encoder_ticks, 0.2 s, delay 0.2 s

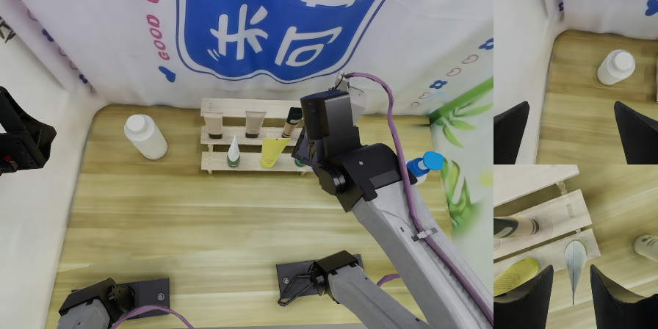R joints 13 66 51 -41 23 32, 276 -217 151, 59 -27 -76, -44 -90 -2, 38. L joints 15 58 76 -52 14 9, 275 271 315, 83 -1 -55, -1 -100 1, 87. Camera 85 -20 663, 31 -9 -95, -11 -99 6
2195,2795,2631,1577,2314,2415,38,2224,2713,2907,1459,2204,2145,87

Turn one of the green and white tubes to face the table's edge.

2191,2805,2622,1586,2321,2420,31,2224,2713,2907,1459,2204,2145,87
